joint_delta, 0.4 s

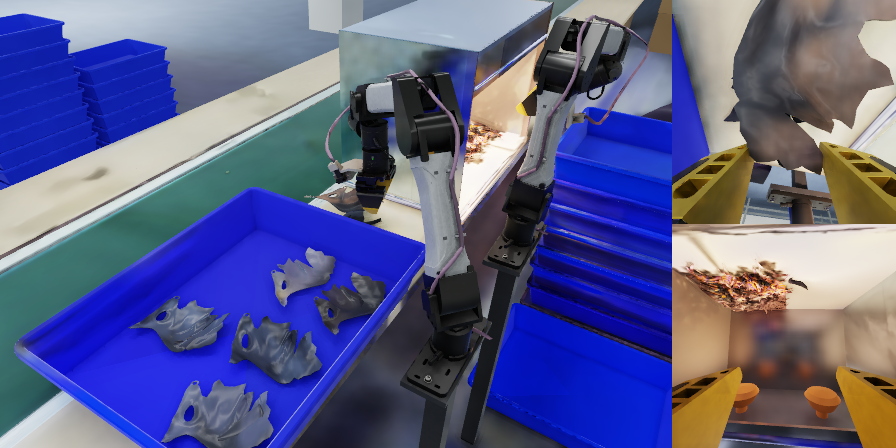R joints -97 94 81 -86 -56 77, 103 -469 230, 83 -2 -55, 0 100 -4, 94. L joints -40 121 100 -73 2 -56, 293 -65 80, -8 1 -100, 28 -96 -4, 62. Camera -174 795 686, 46 -68 -56, -83 -56 -1

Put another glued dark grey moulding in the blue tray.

R500500500500500500501 L547417515393416625490
